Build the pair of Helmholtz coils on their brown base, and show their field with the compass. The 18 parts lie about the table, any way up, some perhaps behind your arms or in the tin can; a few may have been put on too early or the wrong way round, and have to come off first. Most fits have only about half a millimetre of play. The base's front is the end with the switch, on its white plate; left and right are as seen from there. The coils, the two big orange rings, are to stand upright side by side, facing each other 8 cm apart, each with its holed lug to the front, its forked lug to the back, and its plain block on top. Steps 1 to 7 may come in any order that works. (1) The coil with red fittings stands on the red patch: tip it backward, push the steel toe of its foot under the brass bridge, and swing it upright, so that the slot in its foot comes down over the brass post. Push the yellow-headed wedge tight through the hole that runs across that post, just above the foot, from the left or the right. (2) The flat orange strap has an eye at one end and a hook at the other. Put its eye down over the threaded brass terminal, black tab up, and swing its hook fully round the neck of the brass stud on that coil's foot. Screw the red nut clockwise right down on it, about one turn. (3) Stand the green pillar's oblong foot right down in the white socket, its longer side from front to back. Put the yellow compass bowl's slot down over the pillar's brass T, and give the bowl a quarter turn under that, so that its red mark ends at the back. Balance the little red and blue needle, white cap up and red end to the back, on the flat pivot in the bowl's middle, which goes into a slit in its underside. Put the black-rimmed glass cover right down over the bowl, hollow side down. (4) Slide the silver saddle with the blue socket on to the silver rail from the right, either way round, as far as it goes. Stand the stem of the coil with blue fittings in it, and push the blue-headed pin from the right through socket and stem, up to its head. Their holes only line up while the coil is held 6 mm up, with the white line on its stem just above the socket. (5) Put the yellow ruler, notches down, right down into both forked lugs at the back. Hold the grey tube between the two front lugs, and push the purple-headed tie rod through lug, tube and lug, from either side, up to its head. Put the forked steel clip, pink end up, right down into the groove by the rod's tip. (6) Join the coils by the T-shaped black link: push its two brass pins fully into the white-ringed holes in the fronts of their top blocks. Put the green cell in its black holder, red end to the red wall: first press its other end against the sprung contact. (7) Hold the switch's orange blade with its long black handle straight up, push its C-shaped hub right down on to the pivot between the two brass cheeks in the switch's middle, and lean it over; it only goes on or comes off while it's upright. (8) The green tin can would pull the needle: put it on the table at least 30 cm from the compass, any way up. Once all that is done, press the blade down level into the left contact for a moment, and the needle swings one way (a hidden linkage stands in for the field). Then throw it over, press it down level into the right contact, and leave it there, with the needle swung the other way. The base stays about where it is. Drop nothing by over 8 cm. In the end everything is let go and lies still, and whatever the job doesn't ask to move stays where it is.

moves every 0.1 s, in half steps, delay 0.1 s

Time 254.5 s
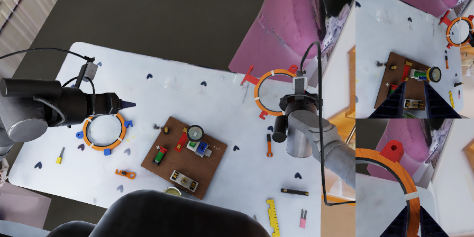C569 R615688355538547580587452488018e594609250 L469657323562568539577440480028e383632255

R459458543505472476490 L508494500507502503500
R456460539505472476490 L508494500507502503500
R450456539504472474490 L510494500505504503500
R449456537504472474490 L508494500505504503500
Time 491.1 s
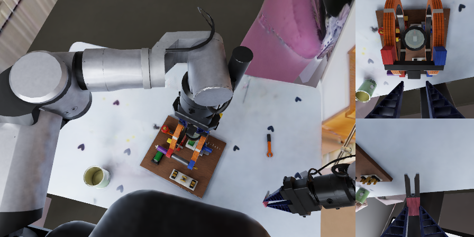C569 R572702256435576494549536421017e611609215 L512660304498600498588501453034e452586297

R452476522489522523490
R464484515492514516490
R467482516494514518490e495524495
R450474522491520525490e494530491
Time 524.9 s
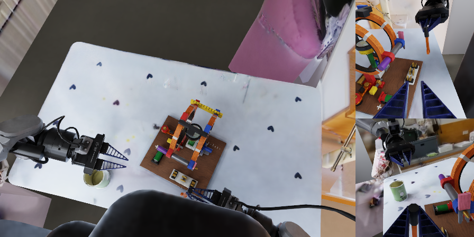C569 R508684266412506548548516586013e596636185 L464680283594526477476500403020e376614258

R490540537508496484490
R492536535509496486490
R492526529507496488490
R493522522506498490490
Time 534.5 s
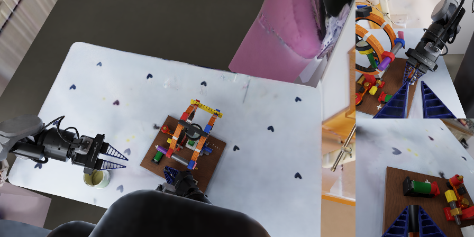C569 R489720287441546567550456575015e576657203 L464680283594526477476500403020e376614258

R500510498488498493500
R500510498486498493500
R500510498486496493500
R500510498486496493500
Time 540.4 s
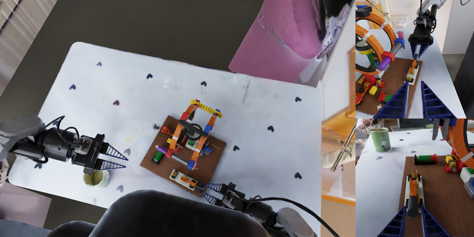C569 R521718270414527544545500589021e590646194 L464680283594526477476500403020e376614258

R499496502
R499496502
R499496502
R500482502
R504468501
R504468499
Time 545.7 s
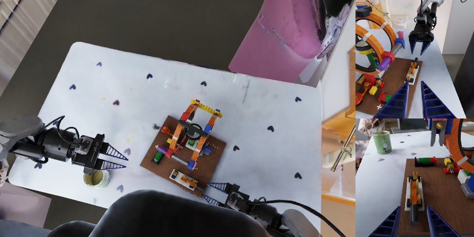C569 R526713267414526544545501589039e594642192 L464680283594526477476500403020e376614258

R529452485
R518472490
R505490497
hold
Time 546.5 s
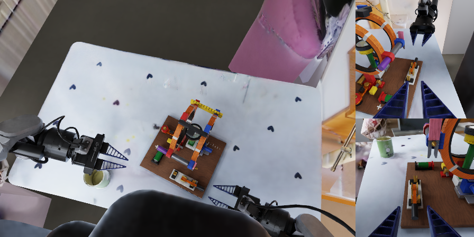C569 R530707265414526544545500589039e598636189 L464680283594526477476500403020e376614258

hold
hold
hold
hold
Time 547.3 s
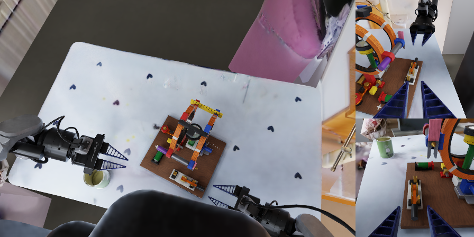C569 R530707265414526544545500589040e598636189 L464680283594526477476500403020e376614258

done
